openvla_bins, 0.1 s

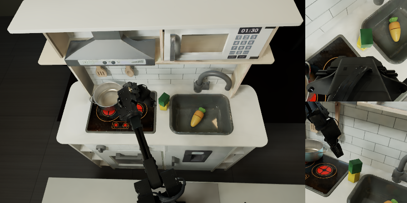R -17 -8 718, 38 10 92, 74 57 -36, 32. Camera 797, -7 -49 -87

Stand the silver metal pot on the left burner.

122 129 130 125 126 130 156
